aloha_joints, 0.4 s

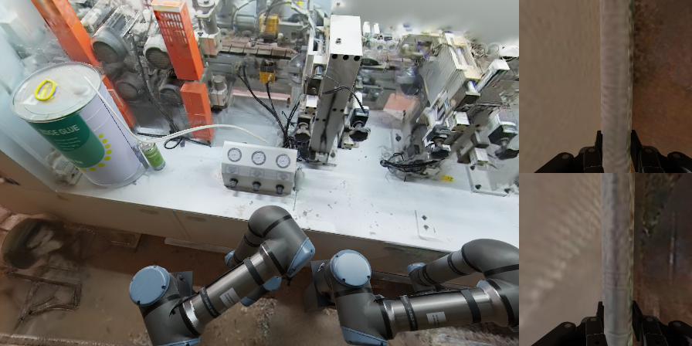R joints -179 -164 -111 13 120 17, 10 -816 278, 50 -12 -86, -83 21 -51, 31. L joints -152 -171 -121 44 113 46, 185 -109 277, 50 -12 -86, -83 21 -51, 30. Camera -181 -18 1687, 53 -3 -85, -8 -100 -1
[-2.656, -2.987, -2.120, 0.767, 1.965, 0.803, 0.35, -3.124, -2.865, -1.929, 0.228, 2.087, 0.301, 0.35]

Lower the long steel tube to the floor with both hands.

[-2.656, -3.076, -2.044, 0.780, 1.966, 0.803, 0.01, -3.126, -2.953, -1.863, 0.253, 2.090, 0.299, 0.00]
